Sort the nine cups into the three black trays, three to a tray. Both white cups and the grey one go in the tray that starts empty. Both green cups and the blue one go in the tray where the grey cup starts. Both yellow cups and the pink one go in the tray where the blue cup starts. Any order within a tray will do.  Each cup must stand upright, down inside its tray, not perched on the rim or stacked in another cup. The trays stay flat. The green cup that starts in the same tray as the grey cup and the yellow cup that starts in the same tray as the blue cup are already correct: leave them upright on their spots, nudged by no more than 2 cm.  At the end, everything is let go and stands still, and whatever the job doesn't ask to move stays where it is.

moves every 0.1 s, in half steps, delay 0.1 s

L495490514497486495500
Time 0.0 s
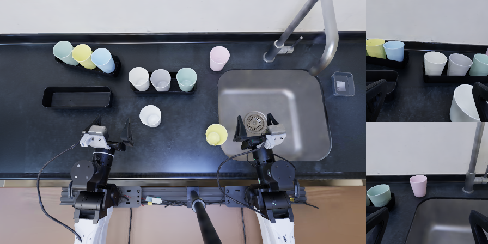C577 R556646291490509599599508510095 L447648291515511598599492486094

L491480529494472487500
L503480541485466483500
L503458549486460479500
L506436552490456478500
L508436554489456476500
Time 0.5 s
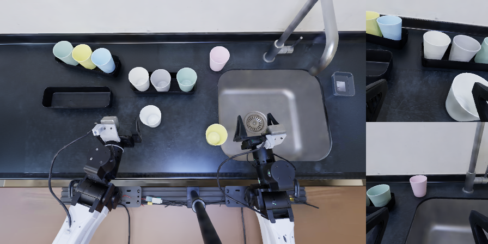C577 R556646291490509599599508510095 L452656295508533594599488496094

L513448550485456475500
L514464546477456477500
L515478540472458479500
L513486534466460482500
L512494528464460483500
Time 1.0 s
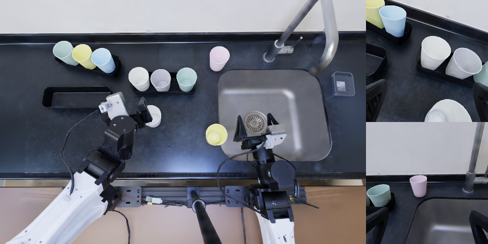C577 R556646291490509599599508510095 L458651305493550587596479520094

L515492525462462483500
L516498521461462486500
L515502519459464486500
L516504514457464487500
L518506514455466487500
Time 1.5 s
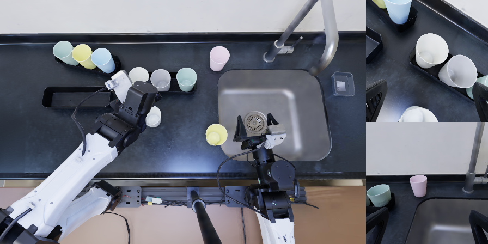C577 R556646291490509599599508510095 L464648314483568571586475544094

L518506512453466488500
L517508510451466488500
L517510510449466487500
L515512510449464487500
L520518520451466488500
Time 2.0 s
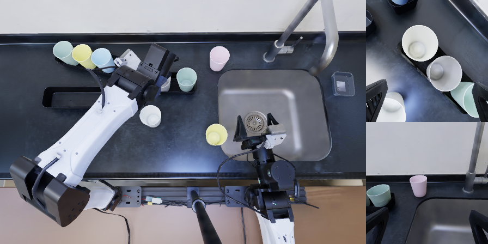C577 R556646291490509599599508510095 L472646324480584550573478565094

L521522523456470489500
L510524506465478495500
L502536499473486499500
L497540497480492503500
L501538512488496503500
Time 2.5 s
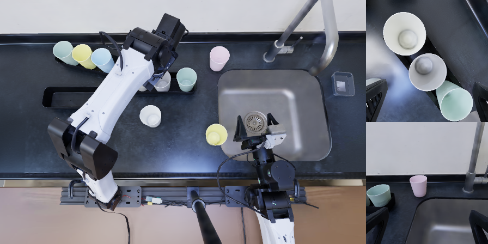C577 R556646291490509599599508510095 L478648332482592534562483577094

L499532511491496505500
L496532507493496504500
L496530507494496502500
L495532505494498502500
L495536505495498503500
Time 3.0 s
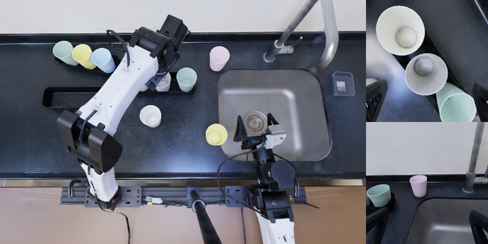C577 R556646291490509599599508510095 L479652333481593532561485578094

L494544502491498505500
L491548498491498505500
L491548498491498506500
L491546498491498505500
L492534500491498505500
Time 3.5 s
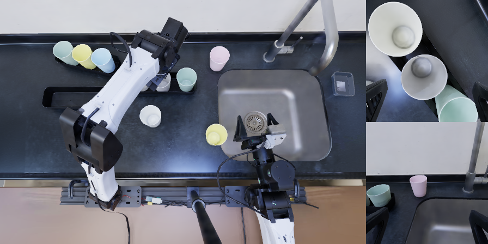C577 R556646291490509599599508510095 L479655334482593532561485578094

L491530498491498505500
L491528496491498505500
L491526496491498505500
L490524494491498505500
L490524494491498505500
L490524494491498505500
L490524494491498505500
L490524494491498506500
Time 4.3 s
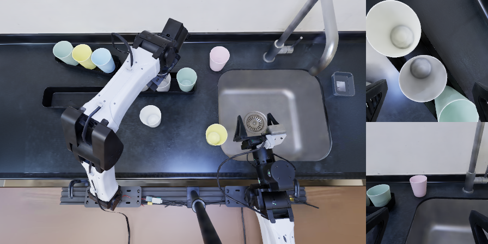C577 R556646291490509599599507510095 L479656335482593532561485578094

L490522494493498504500
L495512495
L495506495
L495506495
L495506495
L494506493
L494506493
L494506493
L494506493
L494506493
L495506495
L495504497
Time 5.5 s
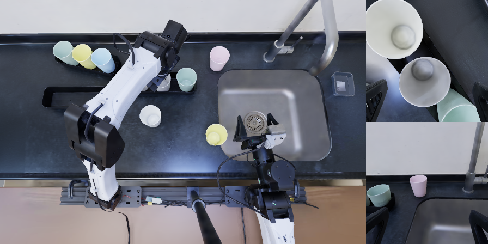C577 R556646291490509599599507510095 L479659335481593530560487579094

L497502497
L497502497
L499502496
L499504496
L499518502501500502500
L500534506504502499500
L500550508
L504552514506500498500
L509538518508500498500
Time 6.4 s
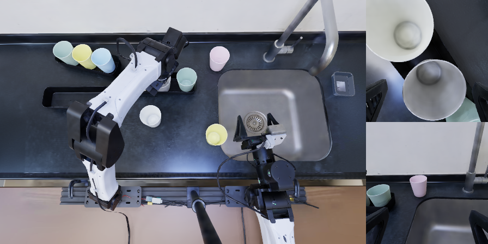C577 R556646291490509599599507510095 L477666333479594527560491579094

L511534520506502498500
L507534513
L503532505501502502500
L503520503501502502495
L503510505500502500495
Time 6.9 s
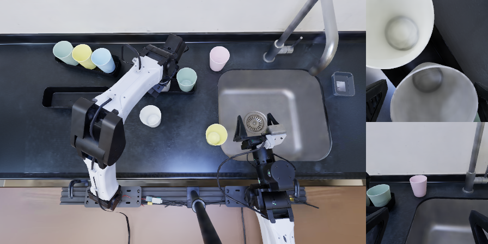C577 R556646291490509599599507510095 L478672334480594528560489579093

L503504505502502499490
L503504503501502502490
L503504503501502502490
L501504504501502502490
L503504503501502502490
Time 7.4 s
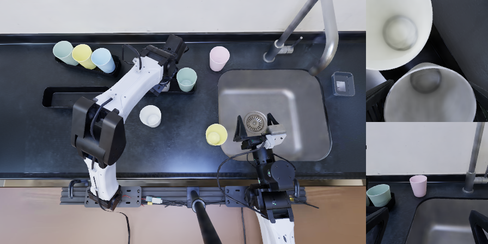C577 R556646291490509599599507510095 L478673334480594529560489579076

L501504502501502502490
L501504502501502502495
L501504502501502502495
L497474495499502502495
L493442487497502503505
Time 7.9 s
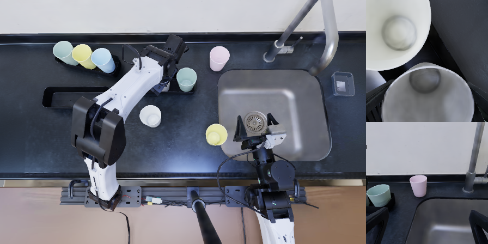C577 R556646291490509599599507510095 L478673335480594529560488579074

L492402484495502503500
L490364480
L492352484
L491358482495502503500
L477364477502504501500
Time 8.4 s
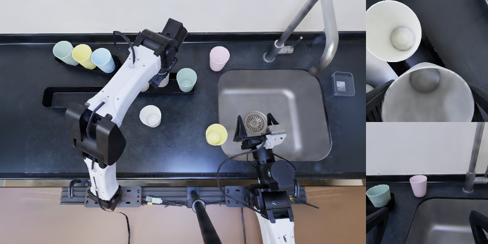C577 R556646291490509599599507510095 L478656336480593530560488579074

L466376474506506498500
L436428463497508503500
L420438465497510503500
L414440471502510501500
L417450475506512500500
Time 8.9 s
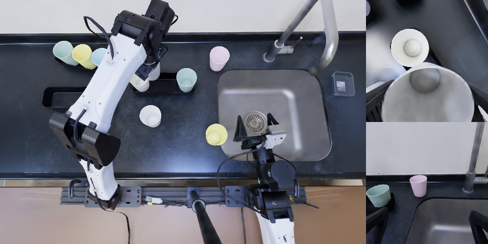C577 R556646291490509599599507510095 L469643334480594529559488580074

L425460481508514500500
L429462488512516497500
L430460494515516496500
L428460494516516498500
L430460492516516498500
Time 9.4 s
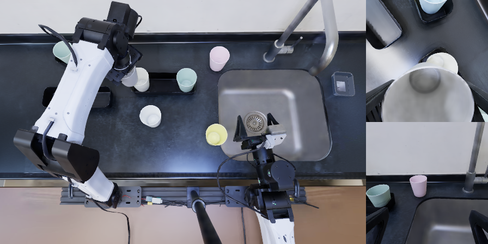C577 R556646291490509599599507510095 L451643329480595525560492579074

L430462492516516498500
L430464492514516498500
L430464492515516500500
L432464493515518500500
L431464491515518500500
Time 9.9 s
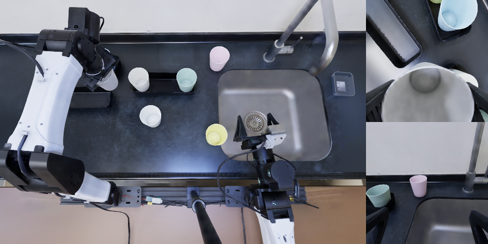C577 R556646291490509599599507510095 L434643326481595526562491578074

L431464491517518502500
L430464492517518502500
L432464493515518502500
L431462496516518504500
L431470498514518505500
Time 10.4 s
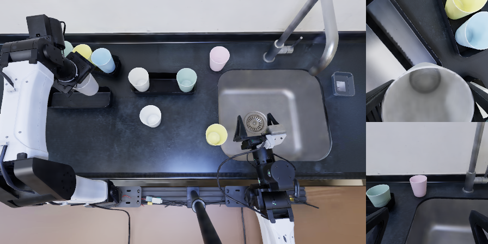C577 R556646291490509599599507510095 L417644322483595526563490577074

L431476496513518503500
L457472503513516503500
L463480508513514503500
L468486511511512503500
L466492513511510501500
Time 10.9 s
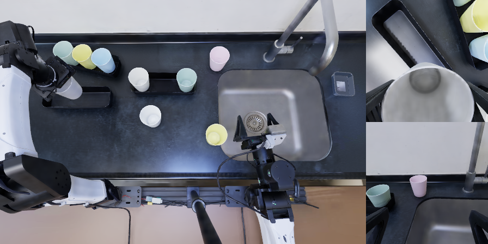C577 R556646291490509599599507510095 L404644319483595527564490576074

L468492511509508504500
L480502518507508502500
L489510522507510502500
L490514523506508500500
L489512520506508500500
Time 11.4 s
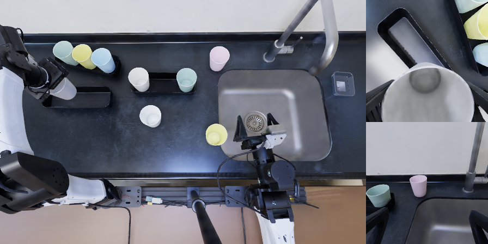C577 R556646291490509599599507510095 L399646319483595528565489576074

L489508522507506502500
L491506521507508502500
L491508521507508502500
L491506521507506502500
L493502519507506502500
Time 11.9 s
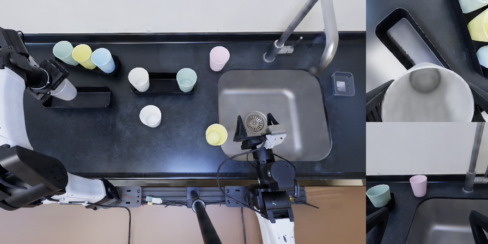C577 R556646291490509599599507510095 L397649320484595527565489576074

L496496518507506502500
L498494515507506502500
L498494515507506502500
L498494515507506502500
L500492515507506502500
L500494515507506502500
L499494513507506502500
L500492515507506502500
L498490515507506502500
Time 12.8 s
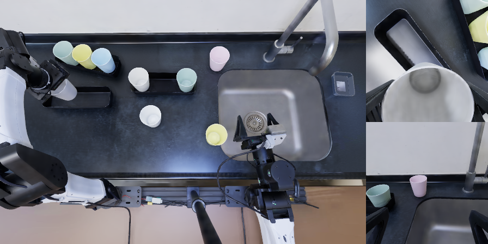C577 R556646291490509599599507510095 L396650320484595527565489576074

L498490515507506502500
L498490515507506502500
L498490515507506502500
L498490515507506502500
L498490515507506502500
L500490515507506502500
L499490511507504502500
L500492508
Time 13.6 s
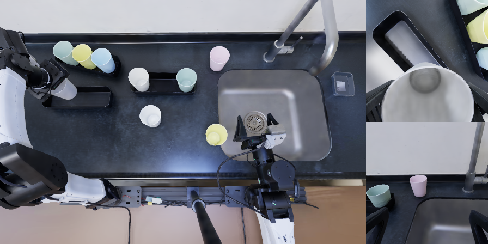C577 R556646291490509599599507510095 L396650321484594529566489574074

L499494504
L501494502
L501494502
L501496502
L500496500
L500496500
L502496499
L496512509504502501500
L489530520507502504500
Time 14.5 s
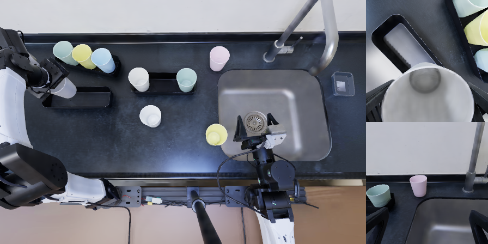C577 R556646291490509599599507510095 L396650322483594530567488574074

L491556519507500502500
L492574517507500502500
L495578512
L495574512505500503500
L493558512505500503500
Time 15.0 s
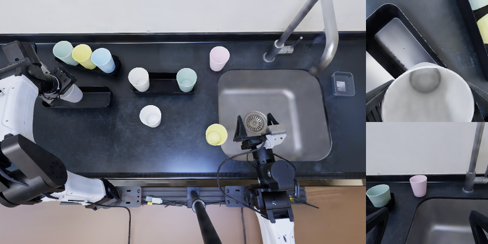C577 R556646291490509599599507510095 L396663322484594530567488574074

L495550512
L498538507504500501500
L501532502502500499500
L499518504502500499520
L499510502502500499520
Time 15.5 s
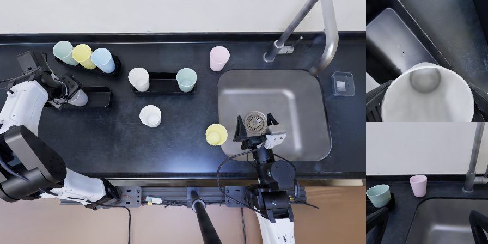C577 R556646291490509599599507510095 L396672322484594530567488574077

L499504502500500500513
L500504500
L501504498
L501504498
L504474491
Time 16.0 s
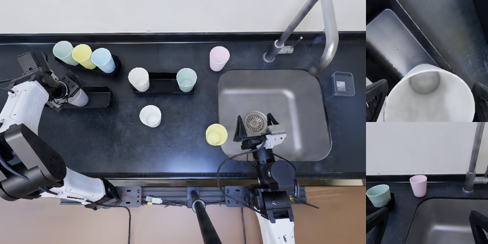C577 R556646291490509599599507510095 L395673322484594531567488574093

L506444482496502499500
L502400477
L498358476500498500500
L519348485505498503500
L547362483
L576402488500500500500
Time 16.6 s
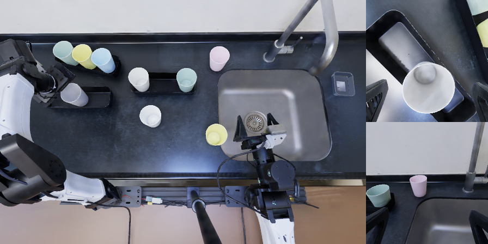C577 R556646291490509599599507510095 L394657322483594531566488574093

L592434494498502499500
L594460496494500500500
L588466497494498502500
L583470503495496503500
L580480506493496504500
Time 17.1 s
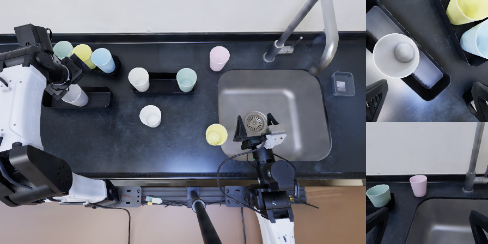C577 R556646291490509599599507510095 L412651325488595529571488569093

L580484504492496502500
L578490504490496503500
L577494502488496503500
L580494504489498505500
L579492502491498505500
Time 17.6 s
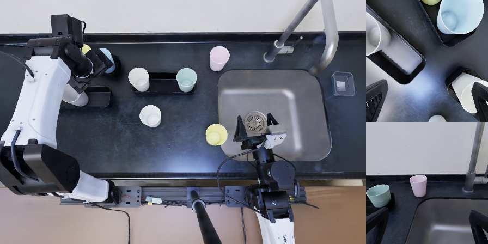C577 R556646291490509599599507510095 L430650328489596527574489566093

L579492502491496505500
L577490502491496505500
L576492505491496505500
L570498506493498506500
L560502507493498506500
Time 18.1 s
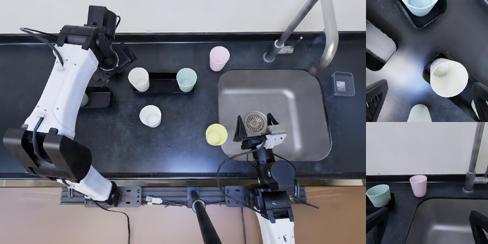C577 R556646291490509599599507510095 L448649333492596526577490563093

L544504503493498506500
L526512503496496507500
L510518499496494507500
L504522501496494507500
L502524499496494507500
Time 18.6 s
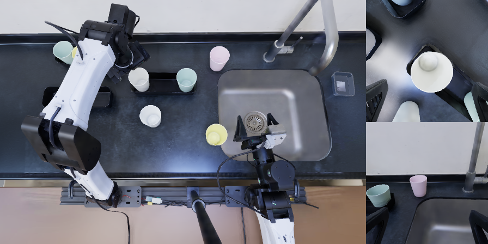C577 R556646291490509599599507510095 L456652335492597524578491562093

L502522501498496507500
L505520503500496506500
L504522501500496506500
L504526501498496507500
L504528499498496507500
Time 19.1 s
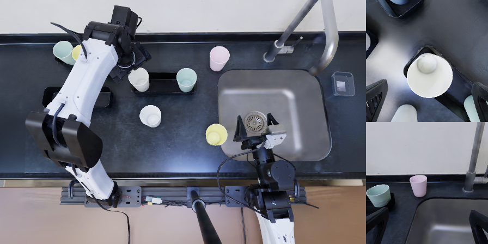C577 R556646291490509599599507510095 L457655337492597523578492562093

L504520499498498507500
L503514495498498507500
L501508496498498507500
L500508494498496507500
L500508494498496507500
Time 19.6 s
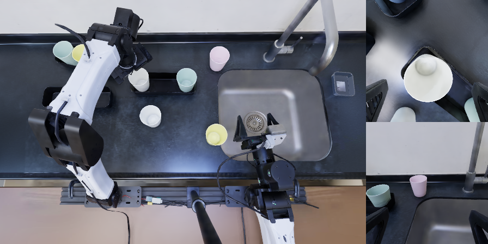C577 R556646291490509599599507510095 L457657337492597523578492562093

L500508494498498507500
L500508494498498507500
L500508494498498507500
L500508494498498507500
L500508494498498507500
L500508494497498505500
L498508494497496505500
L497506495
L497502495
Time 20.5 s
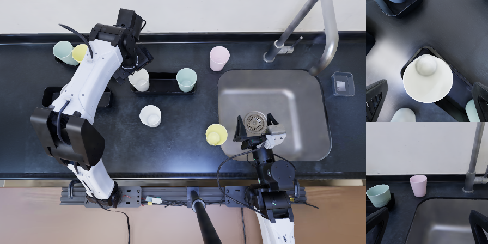C577 R556646291490509599599507510095 L457658337489597523578493563093

L498502494
L498502494
L498502494
L498502494
L498502494
L498502494
L498502494
L498500494
L499500496
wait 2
L503514505502500499500
L507532511506500498500
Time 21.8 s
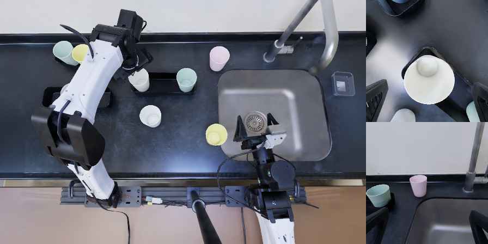C577 R556646291490509599599507510095 L457658337488597523577494564093

L508550508
L508556514506500498500
L508546521508500498500
L508540521508500498500
L504532515506500498500
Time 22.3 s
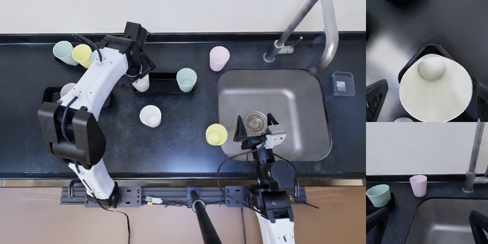C577 R556646291490509599599507510095 L457669335488597520577497564093

L505524511
L503512512506500498495
L503504512506500498495
L504498514506500498490
L503498512504500499490
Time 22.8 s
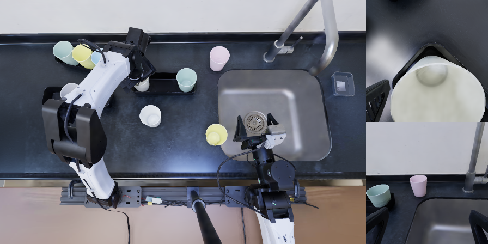C577 R556646291490509599599507510095 L458673335488597520577497564087

L503498510504500499490
L503498510504500499490
L503498510504500499490
L503498510504500499490
L503498510504500499490
